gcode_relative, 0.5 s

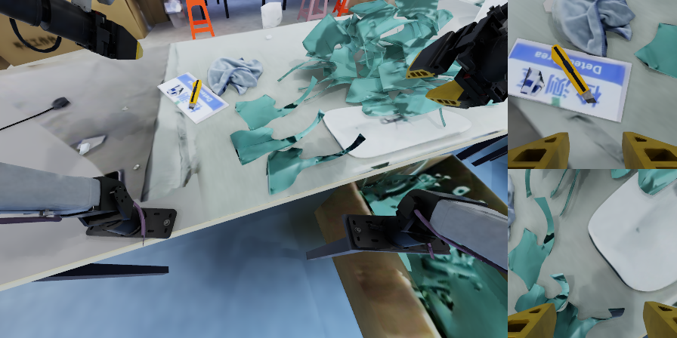R 225 -300 229, 64 18 -75, -30 -84 -46, 56. L 334 303 242, 63 -37 -68, -51 -86 0, 33. Camera -87 1 415, 52 4 -85, 4 -100 -2

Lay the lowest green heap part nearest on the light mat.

T1 G91 G1 X0.0 Y0.8 Z0.1 A0.0 B0.0 C0.2 S57.0
T2 G91 G1 X0.0 Y0.0 Z0.0 A0.0 B0.0 C0.0 S33.6
